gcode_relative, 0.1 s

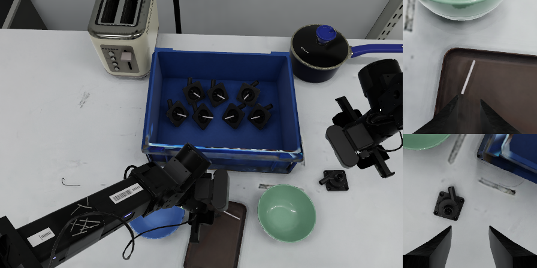R 323 -265 153, 7 5 -100, 92 37 9, 39. L 211 2 42, -6 -56 -83, -100 9 1, 20. Camera 41 32 776, 44 1 -90, 3 -100 0

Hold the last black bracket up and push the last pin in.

T1 G91 G1 X-3.3 Y-8.3 Z-7.5 A-0.6 B0.5 C2.0 S38.1
T2 G91 G1 X0.0 Y0.0 Z0.0 A0.0 B0.0 C0.0 S19.3
